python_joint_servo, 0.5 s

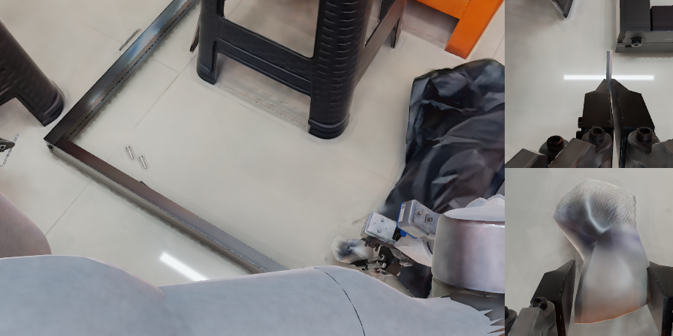R joints -1 57 -103 37 40 36 -43, 424 -293 33, -14 45 -88, 96 30 0, 41. L joints 94 -18 19 -112 -70 -17 -39, 177 349 101, 52 6 -85, 11 -99 0, 3. Camera 83 -309 951, 35 27 -89, 61 -79 0
right.servo_j([-0.014, 0.992, -1.797, 0.646, 0.693, 0.637, -0.753])
right.gripper.move(0.041)
left.servo_j([1.641, -0.315, 0.339, -1.962, -1.226, -0.297, -0.685])
left.gripper.move(0.003)

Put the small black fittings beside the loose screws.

right.servo_j([0.103, 0.876, -1.753, 0.854, 0.620, 0.548, -0.773])
right.gripper.move(0.000)
left.gripper.move(0.000)
